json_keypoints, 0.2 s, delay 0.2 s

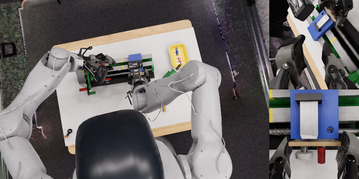R 421 -122 69, 68 -2 -74, -5 -100 -2, 76. L 453 -7 213, -9 -84 -53, -63 46 -62, 25. Camera 155 -49 1361, 14 -3 -99, -20 -98 0
{"right": {"points": [339.6, -119.0, 157.4, 423.2, -73.7, 69.8, 418.0, -169.6, 68.0]}, "left": {"points": [464.0, 94.2, 276.5, 439.3, 3.3, 198.9, 467.6, -17.1, 226.6]}}

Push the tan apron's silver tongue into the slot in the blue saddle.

{"right": {"points": [345.4, -119.1, 159.0, 428.2, -94.4, 71.4, 425.3, -149.3, 70.4]}, "left": {"points": [463.8, 94.3, 276.2, 439.1, 3.4, 198.6, 467.4, -17.0, 226.3]}}
